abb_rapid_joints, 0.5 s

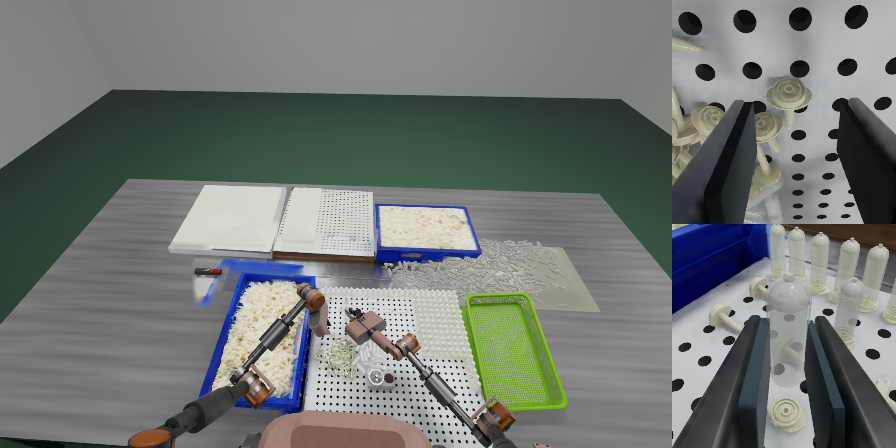R joints 131 -82 -139 -67 32 23 7, 615 0 69, 73 58 -36, 60 -79 -7, 12. L joints -125 -103 126 -71 -23 96 -132, 544 85 53, 0 -27 -96, 100 0 0, 30. Camera -58 7 1268, 71 5 -71, 6 -100 -1
T_ROB_R: MoveAbsJ [131.4,-82.3,-139.4,-66.9,32.0,23.2,7.0], vmax, fine, tool0;
T_ROB_R: g_MoveTo 12.4;
T_ROB_L: MoveAbsJ [-124.8,-103.0,125.6,-71.1,-22.8,96.1,-131.8], vmax, fine, tool0;
T_ROB_L: g_MoveTo 30.3;

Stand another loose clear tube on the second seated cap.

T_ROB_R: MoveAbsJ [132.6,-82.3,-144.6,-62.6,33.2,15.4,5.2], vmax, fine, tool0;
T_ROB_R: g_MoveTo 6.7;
T_ROB_L: MoveAbsJ [-125.5,-99.8,130.8,-71.1,-27.7,93.1,-135.1], vmax, fine, tool0;
T_ROB_L: g_MoveTo 30.4;
